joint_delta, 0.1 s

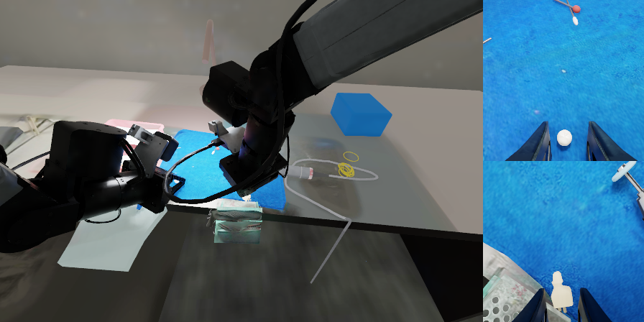R joints 48 109 69 -37 3 12, 265 -25 30, 19 14 -97, 59 -81 0, 23. L joints -32 98 17 47 -1 -1, 304 125 18, 71 -42 -56, -51 -86 0, 27. Camera 0 -3 339, 75 -3 -67, -3 -100 2

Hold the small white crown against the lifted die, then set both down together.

R500505492511502499499 L502499500499499500499
